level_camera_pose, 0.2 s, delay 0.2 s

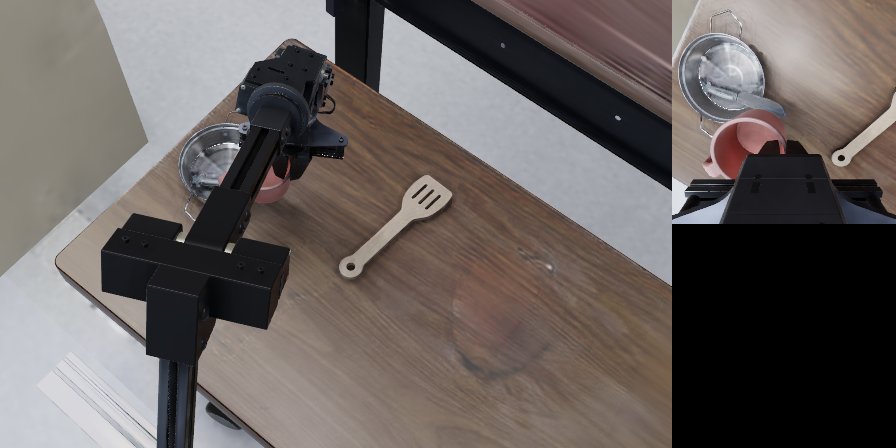R -45 810 474, -10 99 1, 99 10 -8, 7. Camera 922, 0 89 45, 100 0 0
R489702368490599501599510492007

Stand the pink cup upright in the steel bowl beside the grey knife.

R482702379490599500599510504000
